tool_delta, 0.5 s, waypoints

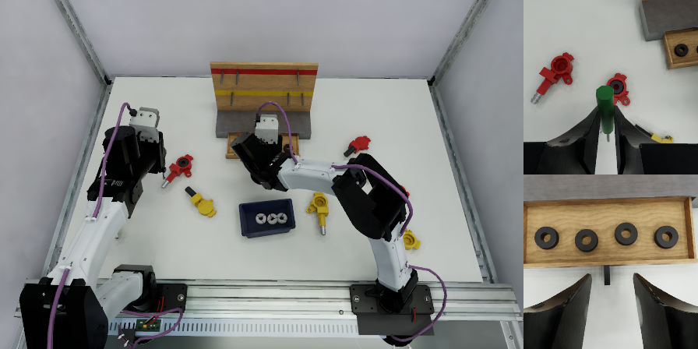R 9 878 568, 4 54 84, 100 -1 -4, 44. L -259 763 506, 14 47 87, 99 1 -16, 15. Camera 938, 0 87 50, 100 0 0

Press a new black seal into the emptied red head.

R541559520481476515499 L500500500500500500485
